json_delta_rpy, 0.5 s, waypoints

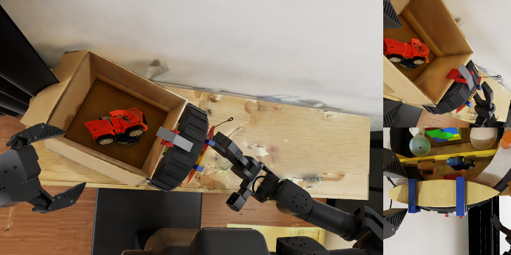R 330 -50 270, 58 81 9, -3 -10 99, 52. L 249 302 394, 28 -57 -77, -90 -44 0, 108. Camera 277 230 1019, 9 -27 -96, 8 -96 28

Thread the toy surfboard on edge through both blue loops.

{"right": {"position": {"x": -28.5, "y": -95.7, "z": -22.8}, "rotation": {"roll": 0.0, "pitch": -0.2, "yaw": 0.0}, "grip": 0.49}, "left": {"position": {"x": 0.1, "y": 0.2, "z": 0.1}, "rotation": {"roll": -0.1, "pitch": 0.0, "yaw": 0.0}}}
